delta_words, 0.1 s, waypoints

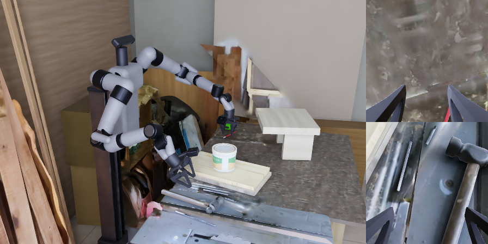R 32 741 1344, 64 76 -13, -20 1 -98, 84. L 244 755 1895, -4 100 -7, -85 0 53, 48. Camera 815, 0 34 94, 100 0 0

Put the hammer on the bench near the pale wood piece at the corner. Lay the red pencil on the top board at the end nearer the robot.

R right 5 down 10 near 45 tipnear 2 cw 18 tipright 5 close 24 L right 23 down 8 away 83 tipaway 10 cw 8 tipright 7 close 17
